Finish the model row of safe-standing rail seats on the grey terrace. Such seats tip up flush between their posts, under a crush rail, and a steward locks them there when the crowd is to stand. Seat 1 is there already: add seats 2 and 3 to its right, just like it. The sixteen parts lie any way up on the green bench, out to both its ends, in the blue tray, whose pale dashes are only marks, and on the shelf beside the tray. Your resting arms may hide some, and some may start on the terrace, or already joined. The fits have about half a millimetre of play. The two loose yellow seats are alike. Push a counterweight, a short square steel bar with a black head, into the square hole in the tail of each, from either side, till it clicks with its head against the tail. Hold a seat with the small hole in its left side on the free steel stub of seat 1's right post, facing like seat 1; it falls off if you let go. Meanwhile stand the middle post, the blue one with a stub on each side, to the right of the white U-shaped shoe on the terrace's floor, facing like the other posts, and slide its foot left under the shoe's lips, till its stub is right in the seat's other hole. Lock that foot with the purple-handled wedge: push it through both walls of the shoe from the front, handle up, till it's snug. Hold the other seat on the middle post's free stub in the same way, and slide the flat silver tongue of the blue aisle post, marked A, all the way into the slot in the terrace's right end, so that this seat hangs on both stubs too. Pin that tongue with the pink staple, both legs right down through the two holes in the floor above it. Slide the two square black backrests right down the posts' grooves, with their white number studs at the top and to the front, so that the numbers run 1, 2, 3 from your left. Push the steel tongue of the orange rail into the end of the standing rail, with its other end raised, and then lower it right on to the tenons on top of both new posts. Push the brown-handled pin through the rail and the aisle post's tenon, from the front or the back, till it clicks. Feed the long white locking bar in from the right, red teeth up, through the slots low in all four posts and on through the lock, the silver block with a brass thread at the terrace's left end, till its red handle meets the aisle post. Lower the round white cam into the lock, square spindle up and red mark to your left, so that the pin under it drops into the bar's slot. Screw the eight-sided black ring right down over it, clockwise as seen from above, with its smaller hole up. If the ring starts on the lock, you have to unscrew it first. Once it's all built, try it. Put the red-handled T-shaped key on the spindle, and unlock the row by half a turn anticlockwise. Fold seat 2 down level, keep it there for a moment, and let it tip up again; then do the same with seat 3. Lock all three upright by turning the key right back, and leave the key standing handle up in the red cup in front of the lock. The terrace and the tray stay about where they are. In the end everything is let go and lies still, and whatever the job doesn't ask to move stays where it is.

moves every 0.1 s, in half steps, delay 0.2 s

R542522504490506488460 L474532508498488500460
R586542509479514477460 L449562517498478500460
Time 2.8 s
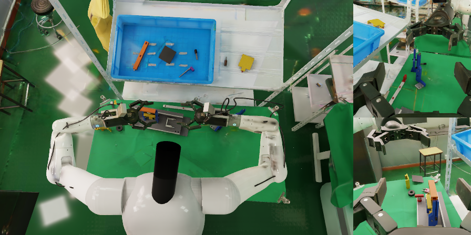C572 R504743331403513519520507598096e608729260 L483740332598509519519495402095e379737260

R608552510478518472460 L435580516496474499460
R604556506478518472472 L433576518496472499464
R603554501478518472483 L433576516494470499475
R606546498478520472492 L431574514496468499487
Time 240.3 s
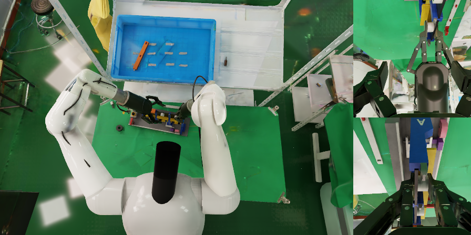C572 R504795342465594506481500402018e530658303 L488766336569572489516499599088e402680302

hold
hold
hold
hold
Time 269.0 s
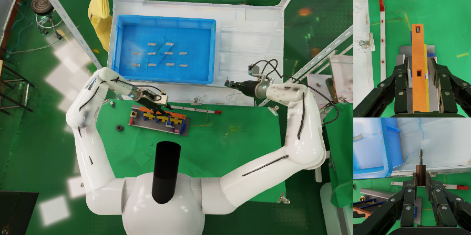C572 R570749368457574551583555490013e603660265 L498778344564576488480501402031e413693310

R475522409508502540490
R466528418508502540490
R457532425510500540490
R445536435510500540490
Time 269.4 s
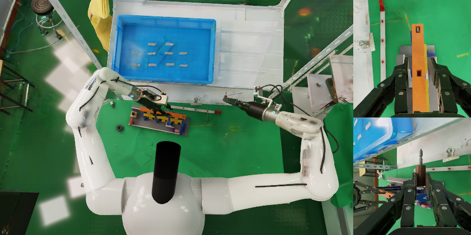C572 R566754349440557556565576493013e616676245 L498778344564576488480501402031e413693310

R434536442512502542490e504536484
R429546447505504545490e505570495
R414552453505502547490e504614501
R401552459501498545490
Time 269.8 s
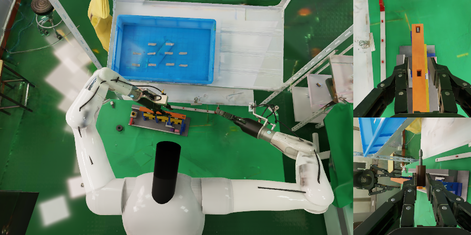C572 R555762337427536558544590500013e619693238 L498778344564576488480501402031e413693310

R406552466500496540490
R400554467501494536490
R396552468499492532490
R393546470498492530490
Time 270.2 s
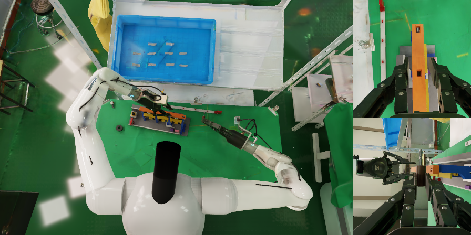C572 R535773329419513557517599502013e615718238 L498778344564576488480501402031e413693310

R393544470498490528490
R424536482498494516490
R454526497
R477520505
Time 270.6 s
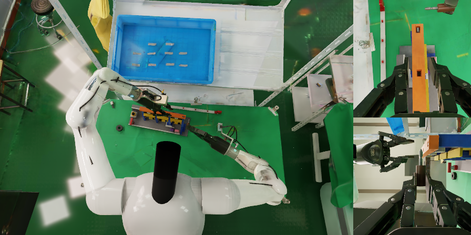C572 R516782324415500552500600500013e606739240 L498778344564576488480501402031e413693310

R477522503
R483516504
R486510502
R492506499
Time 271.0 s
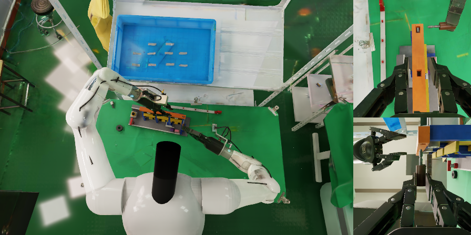C572 R513786325415500552500600500013e603743241 L498778344564576488480501402031e413693310

R496504497
hold
R496500497
R496500497
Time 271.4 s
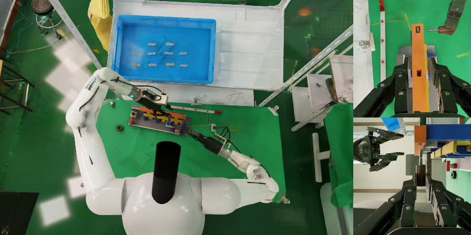C572 R512787325415500552500600500013e602744242 L498778344564576488480501402031e413693310

R496500497
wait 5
R499500504500502500490
R497500506500506500490
R499500506500508500490
R501500504500508500490
